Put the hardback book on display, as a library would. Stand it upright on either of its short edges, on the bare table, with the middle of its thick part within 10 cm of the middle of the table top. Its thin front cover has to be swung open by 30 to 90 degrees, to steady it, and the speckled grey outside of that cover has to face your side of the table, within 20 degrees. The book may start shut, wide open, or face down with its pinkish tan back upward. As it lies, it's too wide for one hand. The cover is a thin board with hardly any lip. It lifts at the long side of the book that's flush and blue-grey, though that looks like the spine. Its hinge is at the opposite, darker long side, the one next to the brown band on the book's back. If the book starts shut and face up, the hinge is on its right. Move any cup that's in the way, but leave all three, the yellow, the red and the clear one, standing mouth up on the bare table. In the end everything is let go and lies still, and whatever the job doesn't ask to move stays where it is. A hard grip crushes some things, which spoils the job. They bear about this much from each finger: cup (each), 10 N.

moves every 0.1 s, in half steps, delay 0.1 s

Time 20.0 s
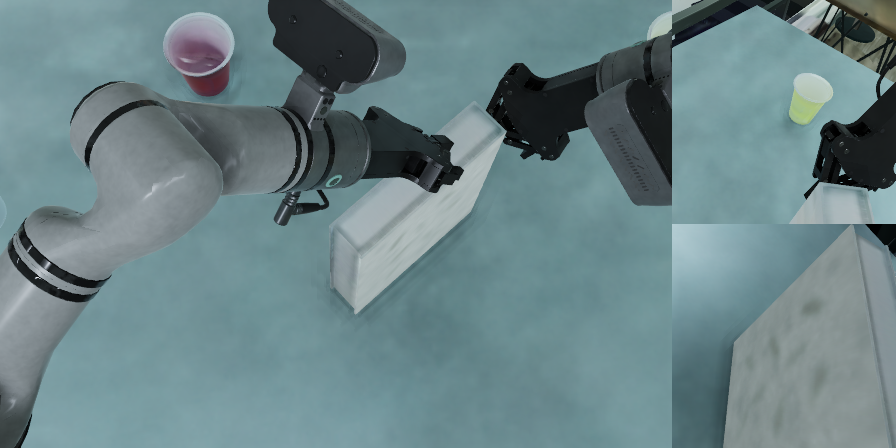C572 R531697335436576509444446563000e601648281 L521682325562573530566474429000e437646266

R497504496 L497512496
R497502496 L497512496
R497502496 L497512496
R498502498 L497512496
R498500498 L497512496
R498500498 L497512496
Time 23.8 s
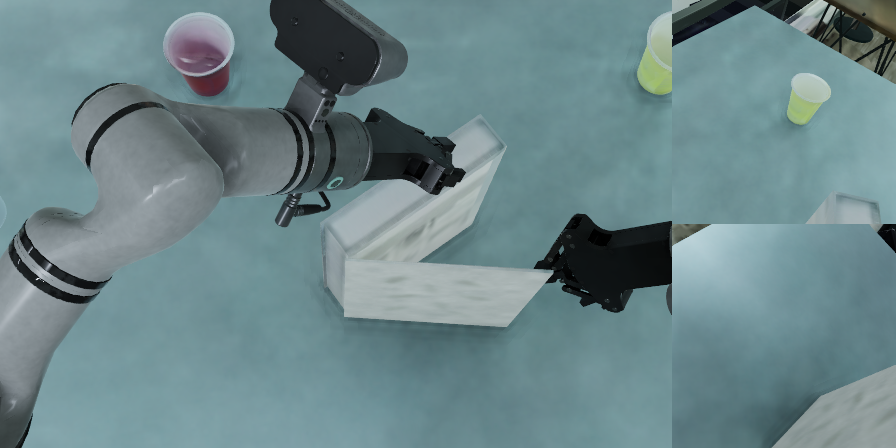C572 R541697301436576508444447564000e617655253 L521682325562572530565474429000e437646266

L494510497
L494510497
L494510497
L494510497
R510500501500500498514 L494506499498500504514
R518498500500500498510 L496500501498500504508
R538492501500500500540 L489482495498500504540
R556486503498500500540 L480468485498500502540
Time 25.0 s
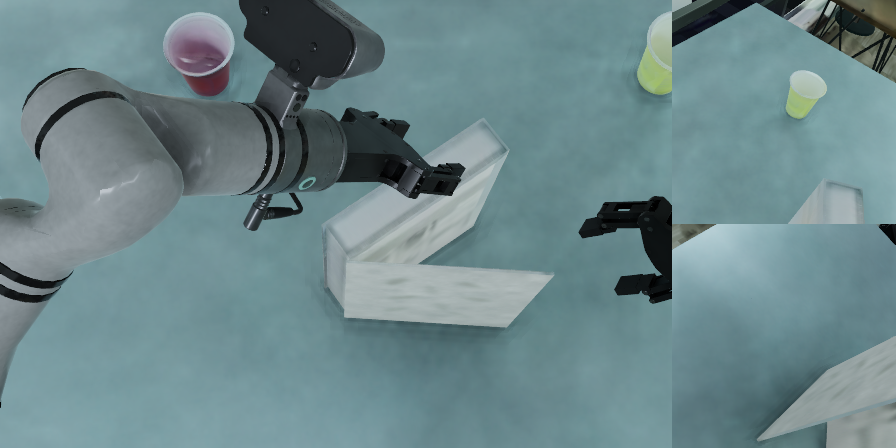C572 R557692304437577509444447563062e623650250 L515673321560575529566474429060e434641267

R516492500 L491482491
R504498499 L496492500
L500494500
L502494500
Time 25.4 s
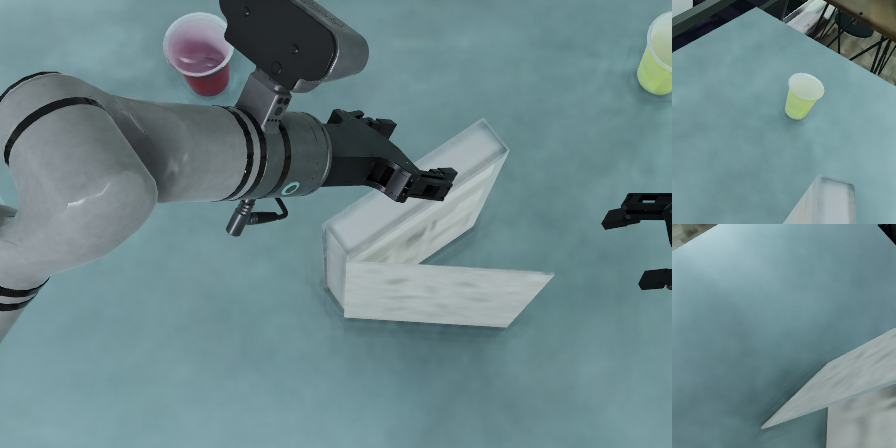C572 R560691305437577509444447563063e624648250 L513671319560574529566474429064e431640267

L502494500
L502494500
L502494500
hold
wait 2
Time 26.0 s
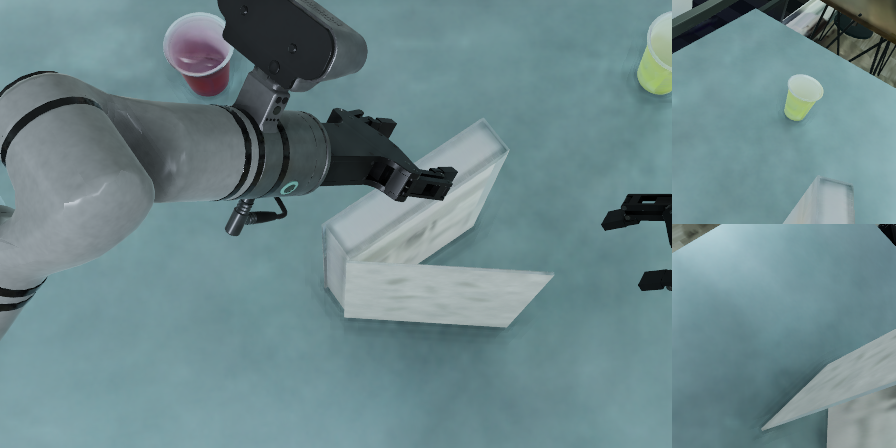C572 R560691304437577508444447563063e624648250 L513670319561574529566474429064e431640267

hold
hold
hold
hold
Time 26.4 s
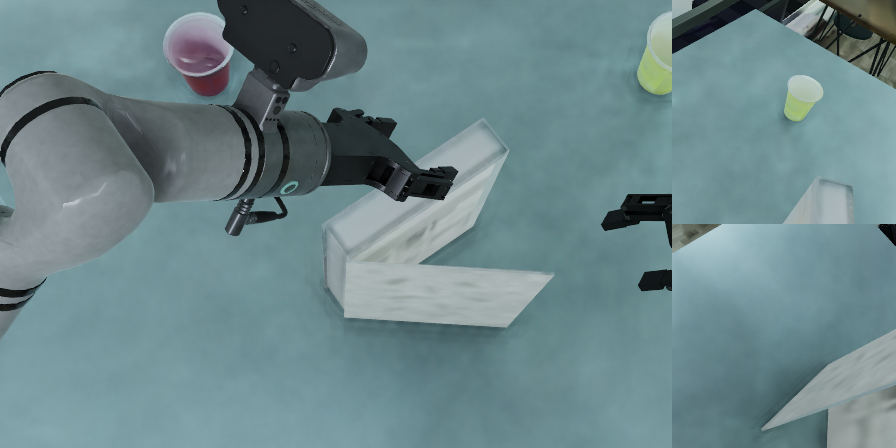C572 R560691304437577508444447563063e624648250 L513670319561574529566474429064e431640267

hold
hold
hold
hold
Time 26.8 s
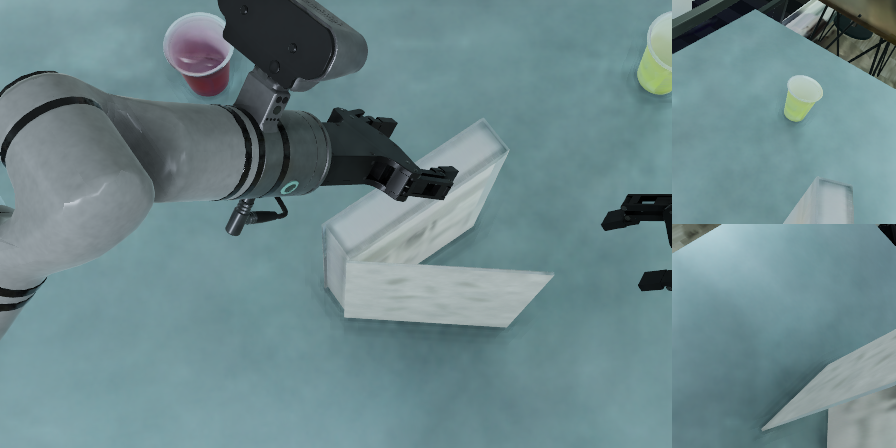C572 R560691304437577508444447563063e624648250 L513670319561574530566474429064e431640267

hold
hold
hold
hold
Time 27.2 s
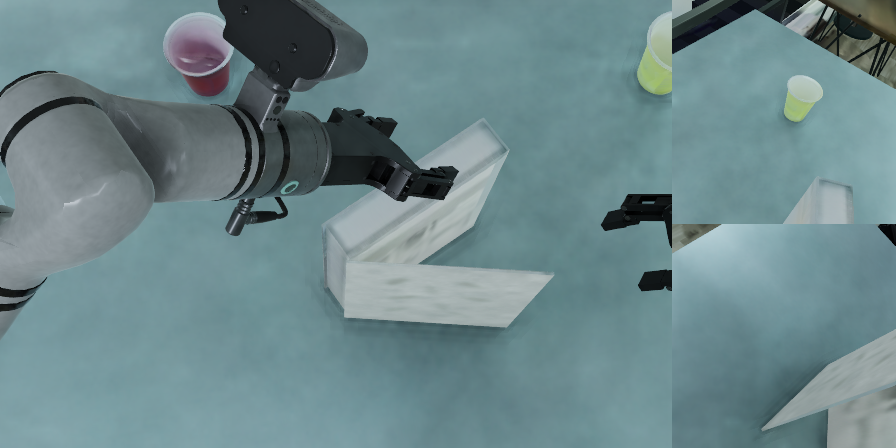C572 R560691304437577508444447563063e624648250 L513670319561574530566474429064e431640267

done
